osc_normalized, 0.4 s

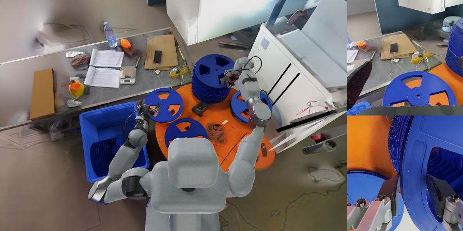R 743 -310 254, 27 9 -96, 91 31 28, 35. L 539 210 370, 95 -15 -26, -15 -99 0, 100. Camera -136 49 1463, 46 1 -89, 1 -100 -1

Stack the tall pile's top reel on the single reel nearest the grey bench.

[0.003, -0.001, 0.004, 0.000, 0.000, 0.000, 1.00, 0.000, 0.000, 0.000, 0.000, 0.000, 0.000, -1.00]
